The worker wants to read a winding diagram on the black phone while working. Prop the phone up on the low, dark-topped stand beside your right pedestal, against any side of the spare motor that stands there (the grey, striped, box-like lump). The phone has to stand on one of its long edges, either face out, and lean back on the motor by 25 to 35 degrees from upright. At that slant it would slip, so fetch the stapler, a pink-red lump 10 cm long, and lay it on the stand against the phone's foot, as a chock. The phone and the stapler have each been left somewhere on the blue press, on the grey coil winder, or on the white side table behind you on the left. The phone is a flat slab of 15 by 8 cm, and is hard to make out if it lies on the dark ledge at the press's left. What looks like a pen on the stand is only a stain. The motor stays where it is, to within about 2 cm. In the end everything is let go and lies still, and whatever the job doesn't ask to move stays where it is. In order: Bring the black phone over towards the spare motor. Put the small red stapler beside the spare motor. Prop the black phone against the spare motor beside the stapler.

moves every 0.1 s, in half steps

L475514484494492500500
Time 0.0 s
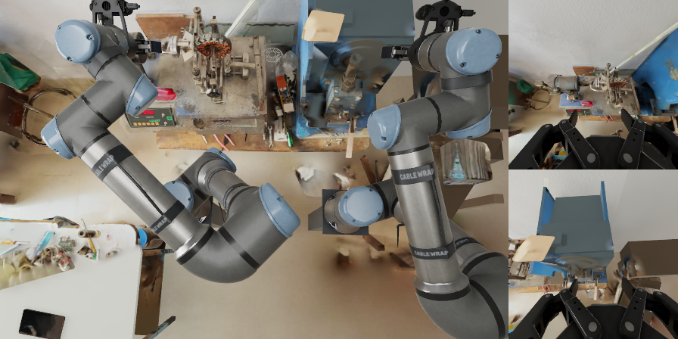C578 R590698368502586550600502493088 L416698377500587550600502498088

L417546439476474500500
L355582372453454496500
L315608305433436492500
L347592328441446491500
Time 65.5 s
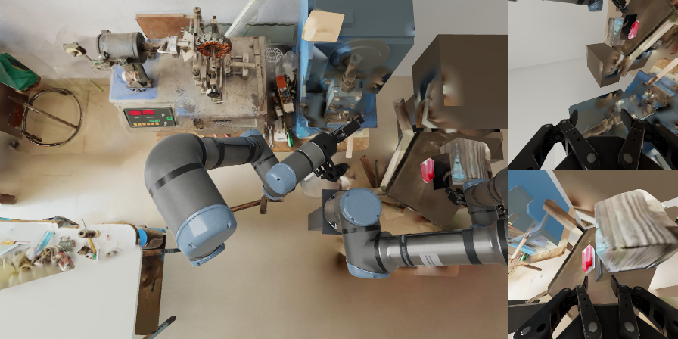C578 R684838298478575562595531497050 L567738337574530560463593500087

R493444483498500434500
R495456486498500450500
R497468492499500466500
R500480494500500480500
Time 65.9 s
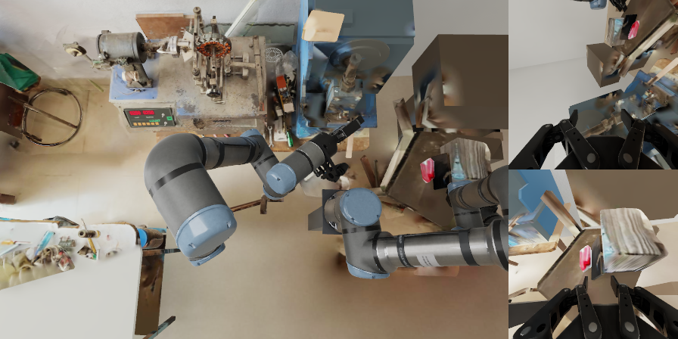C578 R684833297494578562599510497050 L567738337574530560463593500087

R500488498499500490500
R502492498
R502494500
R502496500
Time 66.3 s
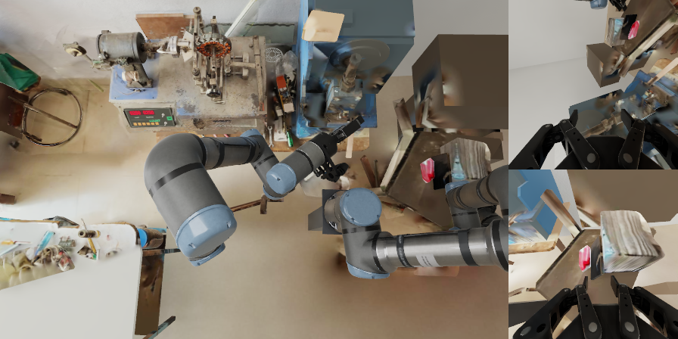C578 R683832296496579562600507497050 L567738337574530560463593500087

hold
hold
hold
hold
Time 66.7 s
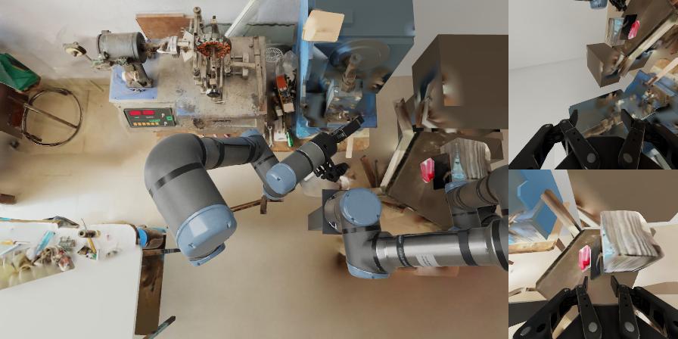C578 R683832296497579562600507497050 L567738337574530560463593500087

hold
hold
hold
hold
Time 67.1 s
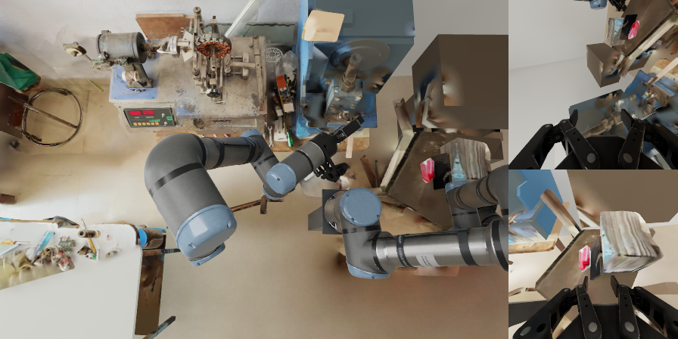C578 R684832297497579562600507497050 L567738337574530560463593500087

hold
hold
hold
hold
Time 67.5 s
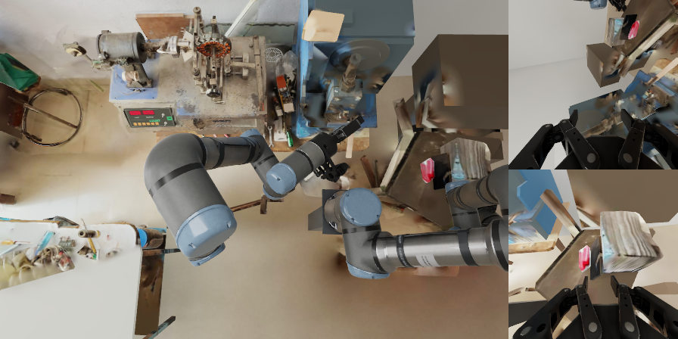C578 R684832297497579562600507497050 L567738337574530560463593500087

done
